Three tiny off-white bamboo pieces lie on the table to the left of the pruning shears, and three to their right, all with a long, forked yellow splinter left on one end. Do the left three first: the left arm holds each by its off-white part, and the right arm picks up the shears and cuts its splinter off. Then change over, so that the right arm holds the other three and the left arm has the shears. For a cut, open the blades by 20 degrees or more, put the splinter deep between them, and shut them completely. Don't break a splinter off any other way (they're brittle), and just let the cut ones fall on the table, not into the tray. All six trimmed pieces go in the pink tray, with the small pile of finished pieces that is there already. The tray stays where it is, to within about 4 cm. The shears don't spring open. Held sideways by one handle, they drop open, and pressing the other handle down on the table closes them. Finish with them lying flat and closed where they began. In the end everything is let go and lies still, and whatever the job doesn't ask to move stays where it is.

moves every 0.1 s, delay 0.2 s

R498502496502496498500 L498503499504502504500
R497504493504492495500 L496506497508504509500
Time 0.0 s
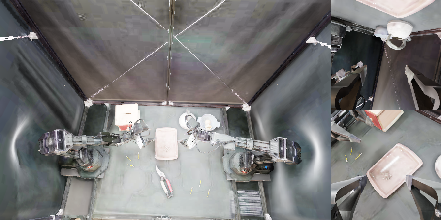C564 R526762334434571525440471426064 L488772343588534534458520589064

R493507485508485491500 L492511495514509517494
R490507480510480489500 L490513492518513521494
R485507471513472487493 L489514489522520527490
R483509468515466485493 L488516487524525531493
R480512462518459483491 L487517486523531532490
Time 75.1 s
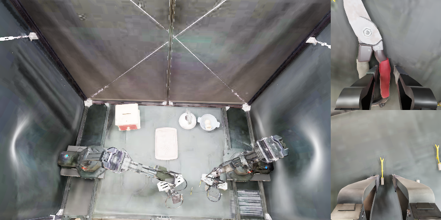C564 R570814264481586452594502466021 L512814278500600501593500537025

hold
R500505498
R500505498
R501504499
R502505499
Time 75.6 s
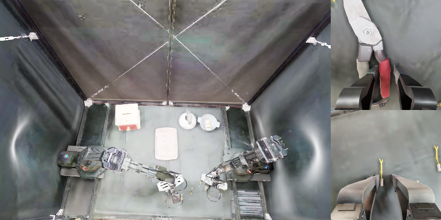C564 R570814264480585452594502465021 L512814278500600501593500537025

R502503499
R503500501
R503500501
R503500501
R502500501
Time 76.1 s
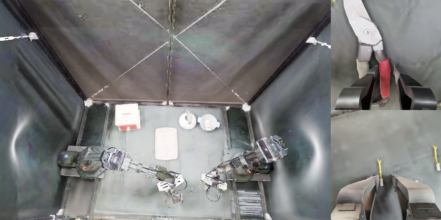C564 R570814264480585452593502464021 L512814278500600501593500537025

R502500501
R500500500
hold
hold
hold
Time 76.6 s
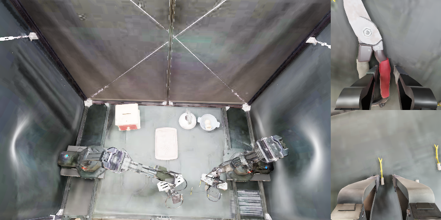C564 R570814265480586452594502465021 L512814278500600501593500537025

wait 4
R502499501
R503498502501499498500
R505499502
R504499502
R502500501
R501501501
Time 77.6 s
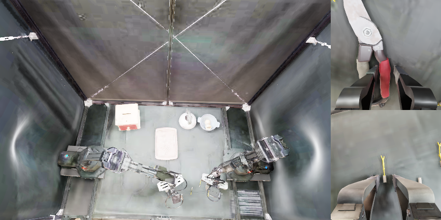C564 R571814265483587453594500466021 L512814278500600501593500537025

R501501501500500500495
R501501501500500500495
R501501500500500500492
R500501501501500500493
R501501501501500500494
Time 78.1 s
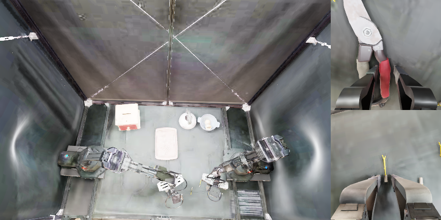C564 R572814265483586452594500466016 L512814278500600501593500537025

R500501501501500500495
R500501501500500500495
R500501501500500500495
hold
hold
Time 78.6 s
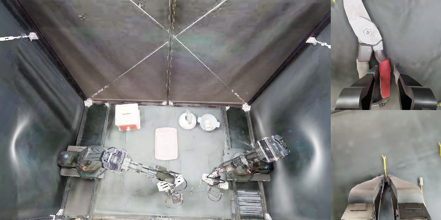C564 R572814265482586453594501467004 L512814278500600501593500537025

hold
hold
R500500501500501500506
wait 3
L500499500
L499498501
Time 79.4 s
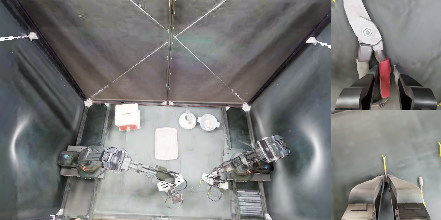C564 R572814265482586452594501466003 L512814278500600501593500537025

L499498500500500500474
L500497500500501500474
L500497500500501499481
L501497500500500499481
L500497500500500499481
R500496500500500502500 L500488500
R500491500500501505500 L500480500
R499482500499503509500 L505470496499502492490
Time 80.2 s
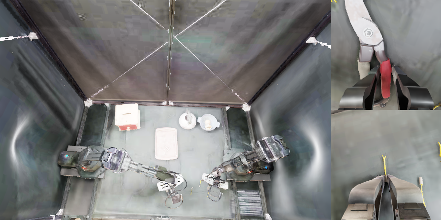C564 R572814265482586453594501466003 L511814278500600501593500537019

R498476499498504512500 L513459492497503482490
R495475501498508512500 L519459487496504473490
R491476504498513512500 L521463482495505469490
R484483510499520510500 L520470479494506468490
R480490515499524507500 L519471479493506468490
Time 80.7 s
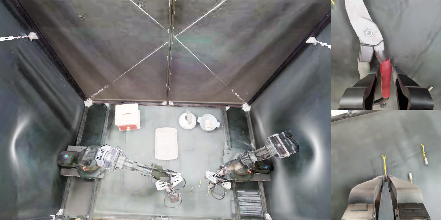C564 R571807267466582455589512456003 L513808278515599499592486535019

R477495519499528505500 L520470480492505468490
R476498520499530504500 L520470481492505468490
R475499521498531505500 L521470480492506469490
R474500521497531505500 L520470479491506469490
R473499521497529507500 L519470479491506470490
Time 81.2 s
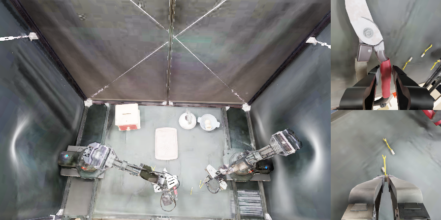C564 R562804276443578473561518423003 L520803272554584489582452531019

R471497520497527509500 L519469480490506470490
R469495519497527511500 L515471482492506474490
R468494518496527513500 L511477483494506479490
R467493517495526515500 L506485486499506486490
R467493517494524516500 L501494489504506491490
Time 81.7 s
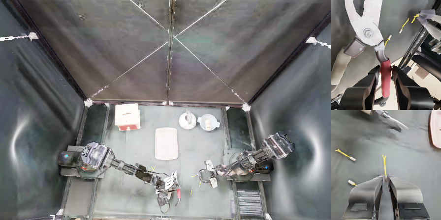C564 R552806288431572501516516402003 L526797266579556476561428532019

R469494514494521516500 L498498490506506494490
R470495513495519515500 L498498491505505495490
R470497507496515514500 L499498492504504496490
R471498503496512513500 L499498492504504496490
R474499496497507510500 L499498493502503497490
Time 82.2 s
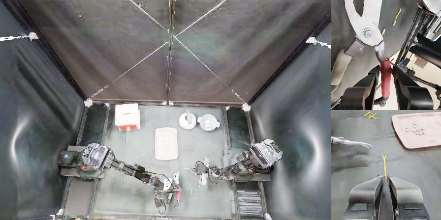C564 R542807297423559523477507403003 L526796264582550473556420522019

R476500492498503508500 L500496493500502498490
R479500490499501506500 L500496493
R481499489499501505500 L500496493
R486496491498500504500 L500496494
R490495492498499504500 L500496494
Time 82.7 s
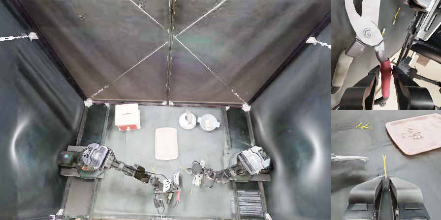C564 R534809297421553530466502406003 L526797264582550473555419517019

R493494493499499503500 L501496495
R493493493499499503500 L501497496
R493493493499499503500 L501497497
R493493493499499503500 L501498499
R494493494499499503500 L501498500
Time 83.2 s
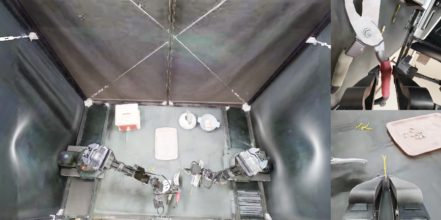C564 R533810297420553530465501406003 L526796262582549472555418517019

R497495496 L501498500
R498497497 L502498500
R498497498 L501498500
R499498498
L501498500
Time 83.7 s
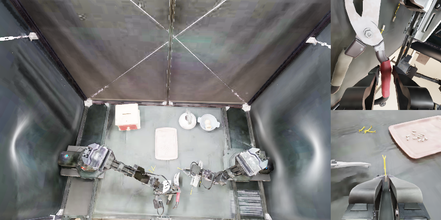C564 R531809296419551529466500406003 L526796262582549472555418517019

hold
hold
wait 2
R499500497
R497500492500501500500
R496501488500501500500
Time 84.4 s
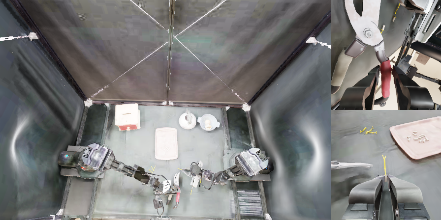C564 R531808295419551529466499406003 L526796262582549472555418517019

R496501486500501500500
R495502487
R495502488
R495502492
R496503494
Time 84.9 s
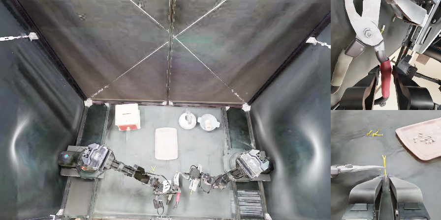C564 R529807290418550530464497407003 L526796262582549472555418517019

R498504497
R500504498
R501504499
R501504499
R501504499
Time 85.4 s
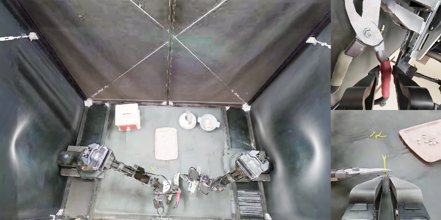C564 R527807288418550530464497407003 L526796262582549472555418517019

R501504500
R500503500
hold
hold
hold
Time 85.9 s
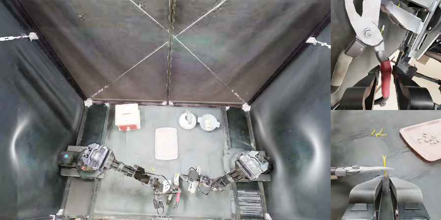C564 R527807288419550530464498407003 L526796262582549472555418517019

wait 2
L499502501502501499490
L498503502505502498490
L496505501507504498490
L494509501508504499490
L492512500510506498490
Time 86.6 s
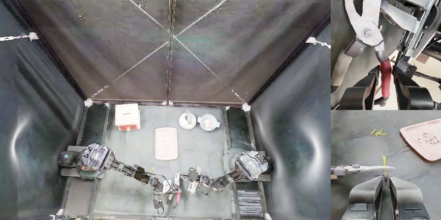C564 R527808288419550530465498406003 L526795262583548472553417515019

L493512500511507497490
L491515499512507498490
L490518499514507499490
L488522499512506500490
L487524499509505500490
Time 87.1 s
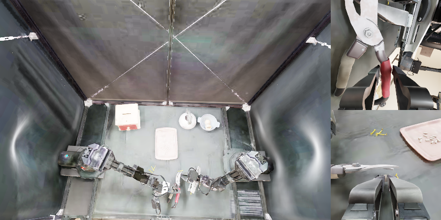C564 R527808288419550530465498406003 L525795262584546472548412498019

L486526500507504501490
L485528500505503502490
L485527501505503502490
L486526500505503502490
L487522499505503502490
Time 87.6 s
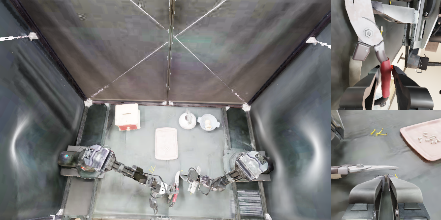C564 R527808288419550530465498406003 L523800262584546472545411488019

L488520499505503502490
L489517499504503502490
L491516499503502503490
L491514499503502503490
L492514499503502503490
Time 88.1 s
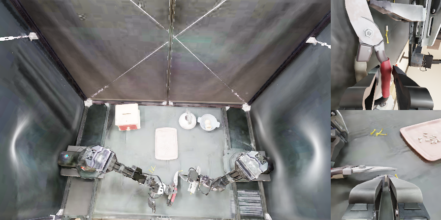C564 R527808288419550530465498406003 L521803262584546472543411483019

L492514499502502503490
L492514499502502503490
L494510499502501502490
L496506499
L497505499
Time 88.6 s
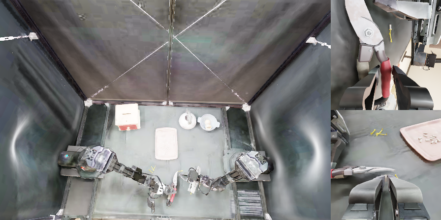C564 R527808288419550530465498406003 L520805262583548472544412481019

L497505500
L498504500
L498504499
L498504500
L498504500
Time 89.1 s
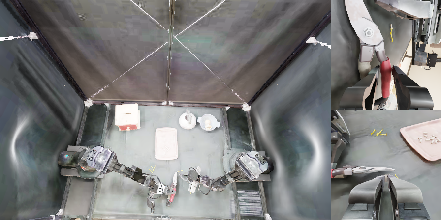C564 R527808288419550530465498406003 L520806262583548472544412481019

L498503500
R506497505496501500500 L498503500
R511494510493501499500 L498503500
R512491521484504498500 L499503500
R510490528476507498500 L499502499
R499494534469512496500 L499499499
R490498536466514493500 L500494499
R483499536467514490500 L501489498498499502490
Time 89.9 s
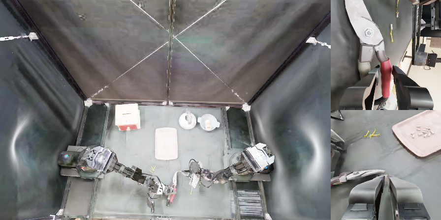C564 R529805294421557522459477412003 L520806262583548472544412481019

R477496535470513489500 L504483498496498502490
R475496535476512486500 L508476497492496502490
R475495536481510484500 L513470497489494501490
R476497534487510481500 L517462496486493500490
R478499535493509478500 L521455497485492499490
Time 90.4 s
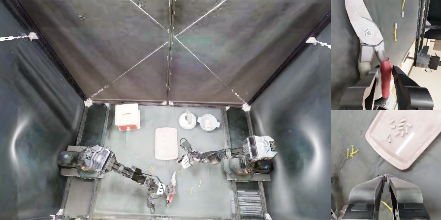C564 R521805310436576506435450442003 L518806262580553472551415486019

R483507532500505479500 L522453498484491498490
R487514528502504481500 L522453500483491498490
R491518520502503485500 L522455502483491498490
R493517515502502488500 L522455505484491497490
R495509509501501493519 L520459508486491497490
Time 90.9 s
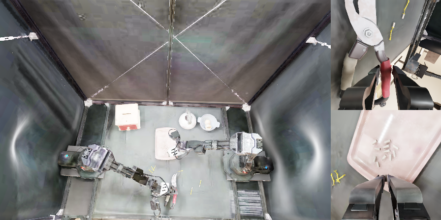C564 R514808322462592505417468455003 L522800260579554471559420512019

R497502505500501498519 L518463510488492497490
R497497503500501500512 L517465510491494495490
R497496502 L517466508493495494490
R497497502 L516466507495497493490
R498497502 L515467505496498493490
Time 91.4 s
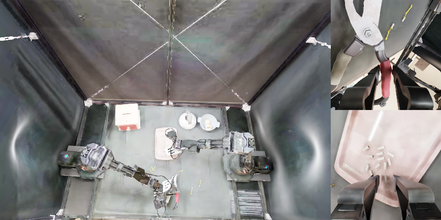C564 R513813324470595506414476456021 L524797261579554470561427530019

R499497502 L514468505497498493490
R499497502 L514467506497498493490
R499498501 L514468506498498493490
L511474505498498494490
R499498500 L506485503499499496490
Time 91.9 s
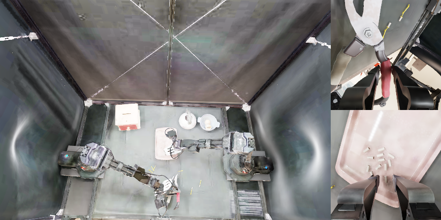C564 R513812325470595506413475456021 L526793261580552470560427533019

R499498500 L503494501
R499498500 L502496499
L501497499
hold
hold
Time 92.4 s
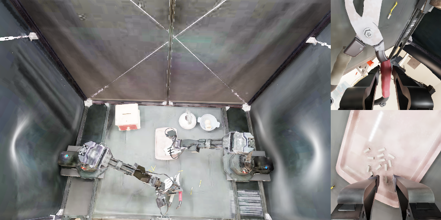C564 R513812325470595506413475457021 L528789263583548471556425535019

hold
hold
R502492497499502501500
R505485493499505501500
R512478485497510500500
R520477476496513498500
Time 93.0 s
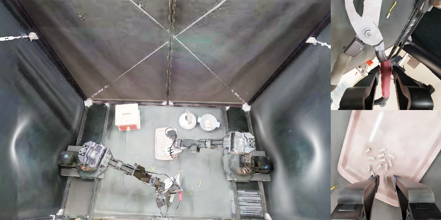C564 R512810325469595506413474459021 L528788263583548471556425535019

R532488459495517492500
R541499448495519486500
R549508440498521482500
R554511437502521481500
R556511437508520483500
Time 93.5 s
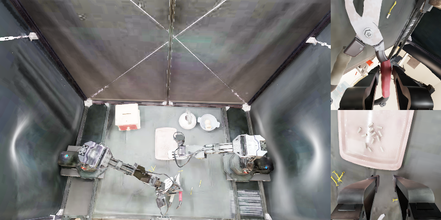C564 R522802311478597507403479488021 L528788263583548471556425535019

R557511437512518484500
R555510442516515488500
R553511447519512490500
R546512457519508493500
R537509464518506497500
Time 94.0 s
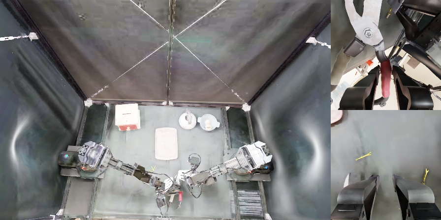C564 R542804283501598521402497520021 L528788263583548471556425535019

R527507475514504499500
R521507483512502500500
R512506492508501499500
R507505498505500498500
R505505502503500498500
